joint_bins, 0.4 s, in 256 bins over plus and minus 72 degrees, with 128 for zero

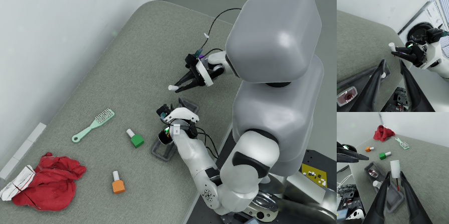R joints -16 -34 31 3 39 21 10, 292 -93 114, 61 71 -35, 70 -69 -18, 16. L joints -17 15 -39 -4 -56 -3 20, 264 -23 145, 55 -80 -25, -54 -57 62, 26. Camera 31 538 1131, 21 -46 -86, -91 -42 0

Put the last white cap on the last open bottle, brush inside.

131 134 130 130 120 135 107 0 118 116 125 149 130 124 123 163
